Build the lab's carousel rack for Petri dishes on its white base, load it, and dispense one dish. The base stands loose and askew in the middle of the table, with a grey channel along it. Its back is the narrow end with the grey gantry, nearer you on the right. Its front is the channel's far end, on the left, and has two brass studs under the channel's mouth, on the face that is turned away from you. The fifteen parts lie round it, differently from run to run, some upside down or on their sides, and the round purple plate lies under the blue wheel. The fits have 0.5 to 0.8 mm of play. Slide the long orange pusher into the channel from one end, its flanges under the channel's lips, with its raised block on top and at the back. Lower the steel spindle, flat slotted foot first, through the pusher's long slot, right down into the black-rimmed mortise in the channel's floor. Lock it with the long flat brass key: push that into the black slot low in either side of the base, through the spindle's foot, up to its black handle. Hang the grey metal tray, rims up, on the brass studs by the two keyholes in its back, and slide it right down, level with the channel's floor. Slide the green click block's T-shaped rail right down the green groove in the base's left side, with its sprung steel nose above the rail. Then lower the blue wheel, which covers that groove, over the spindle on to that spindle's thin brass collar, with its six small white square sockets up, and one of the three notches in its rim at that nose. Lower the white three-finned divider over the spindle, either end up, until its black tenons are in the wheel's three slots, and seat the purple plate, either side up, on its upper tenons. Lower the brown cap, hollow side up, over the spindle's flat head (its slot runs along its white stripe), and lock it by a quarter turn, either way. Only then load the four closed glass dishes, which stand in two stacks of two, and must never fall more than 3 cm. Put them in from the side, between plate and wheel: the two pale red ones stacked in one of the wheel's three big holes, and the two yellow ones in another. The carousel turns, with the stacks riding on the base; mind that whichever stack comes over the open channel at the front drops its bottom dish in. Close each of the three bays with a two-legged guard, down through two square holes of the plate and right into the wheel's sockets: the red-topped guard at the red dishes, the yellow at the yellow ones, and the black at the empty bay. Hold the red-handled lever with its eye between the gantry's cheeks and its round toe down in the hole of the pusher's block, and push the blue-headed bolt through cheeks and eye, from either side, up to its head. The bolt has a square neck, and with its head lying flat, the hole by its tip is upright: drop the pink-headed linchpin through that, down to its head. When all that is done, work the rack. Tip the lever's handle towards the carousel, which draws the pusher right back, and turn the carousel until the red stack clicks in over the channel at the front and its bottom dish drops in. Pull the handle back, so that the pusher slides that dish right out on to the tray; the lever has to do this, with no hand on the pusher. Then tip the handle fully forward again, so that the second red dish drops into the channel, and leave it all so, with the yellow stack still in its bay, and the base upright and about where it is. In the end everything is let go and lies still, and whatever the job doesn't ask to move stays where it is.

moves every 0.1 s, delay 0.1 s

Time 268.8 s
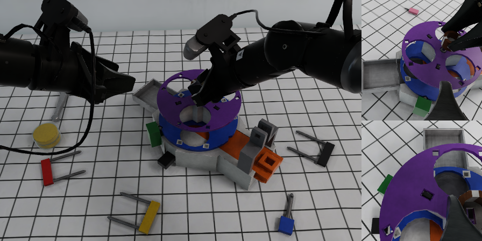C550 R503603359445571543563501578032 L475582342571555544561483423043

R501499506
R501499506
R501499505
R501499504
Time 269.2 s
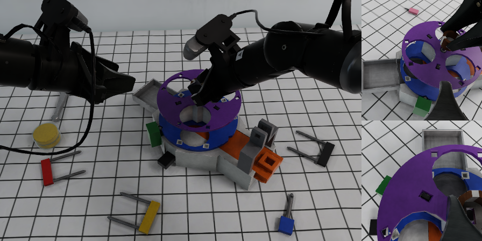C550 R503603360445571544563501577032 L475582342571555544561483423043

R501499502
hold
hold
hold
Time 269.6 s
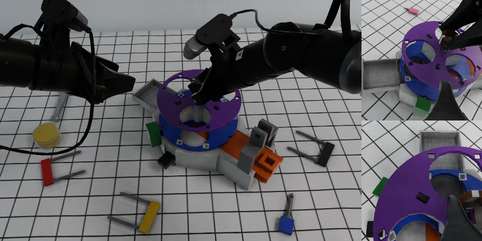C550 R503603361445570545564500577032 L475582342571555544561483423043

hold
R500500501500500501505
R500502502
R500502501
R500502500
R500503500
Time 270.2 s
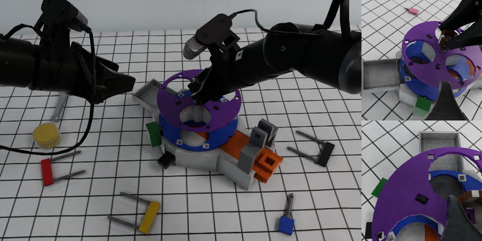C550 R503603361445570546564500577032 L475582342571555544561483423043

R500504500
R501505500
R502506499
R501505498
